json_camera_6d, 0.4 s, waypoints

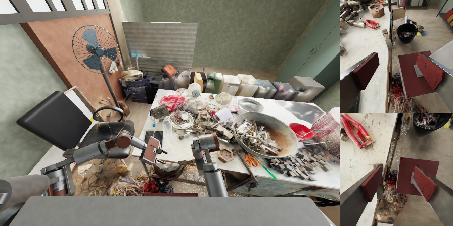R 194 338 712, 25 66 70, 11 70 -70, 52. L -35 296 731, 75 56 36, -18 69 -70, 61. Base. Camera 863, 0 -71 -70
{"right": {"position": [0.194, 0.338, 0.712], "rotation": [0.961, -0.255, -0.106, 0.109, 0.705, -0.701], "gripper": 0.052}, "left": {"position": [-0.035, 0.296, 0.731], "rotation": [0.640, -0.457, -0.618, -0.182, 0.691, -0.700], "gripper": 0.061}, "base": [0.000, 0.000, 0.000]}

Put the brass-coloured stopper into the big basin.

{"right": {"position": [0.194, 0.338, 0.712], "rotation": [0.961, -0.255, -0.107, 0.109, 0.705, -0.701], "gripper": 0.050}, "left": {"position": [-0.035, 0.297, 0.731], "rotation": [0.641, -0.457, -0.617, -0.181, 0.690, -0.700], "gripper": 0.059}, "base": [0.016, 0.012, 0.005]}
